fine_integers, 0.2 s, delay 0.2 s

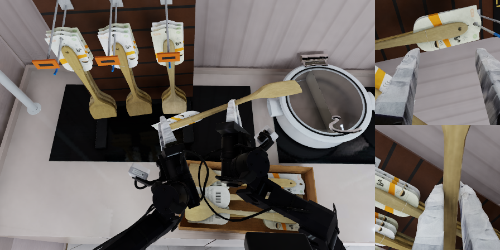R 422 54 409, 99 -4 9, 6 -53 -85, 16. L 352 233 427, 92 36 16, -10 -19 98, 49. Camera 72 161 1042, 42 2 -91, 3 -100 0
42215,5388,40944,-15042,8841,-16930,1594,35195,23300,42687,10249,12962,16804,4900

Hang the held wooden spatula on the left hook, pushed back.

40105,4578,41243,-10599,12265,-14400,0,35084,23356,40938,8743,14035,15463,4950
